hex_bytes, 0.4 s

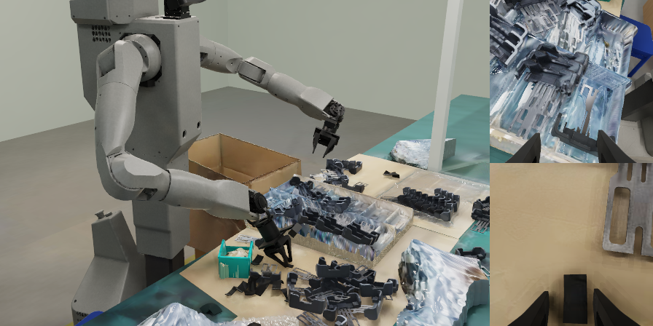R 134 895 1540, 51 84 -20, -47 8 -88, 32. L 292 706 2053, -41 56 -72, -91 -29 29, 41. Camera 909, 0 34 94, 100 0 0

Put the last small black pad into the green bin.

7BC7FC84A7FE808801A53800800800800800800896
